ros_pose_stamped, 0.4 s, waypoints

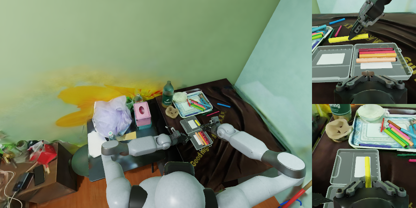R 585 -270 74, 58 29 -76, 45 -89 1, 13. L 504 -200 24, 37 -78 -51, -90 -43 -1, 1. Camera -85 65 1187, 62 2 -78, 3 -100 0
right_pose: {position: {x: 0.5846, y: -0.2696, z: 0.0739}, orientation: {x: -0.913, y: -0.219, z: -0.336, w: 0.076}}
right_gripper: {position: 0.0125}
left_pose: {position: {x: 0.5038, y: -0.2003, z: 0.0239}, orientation: {x: 0.734, y: -0.465, z: 0.420, w: 0.262}}
left_gripper: {position: 0.0012}

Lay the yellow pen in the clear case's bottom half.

right_pose: {position: {x: 0.4907, y: -0.2543, z: 0.0377}, orientation: {x: -0.911, y: -0.199, z: -0.352, w: 0.076}}
right_gripper: {position: 0.0053}
left_pose: {position: {x: 0.5022, y: -0.1989, z: 0.0198}, orientation: {x: 0.736, y: -0.467, z: 0.416, w: 0.261}}
left_gripper: {position: 0.0019}
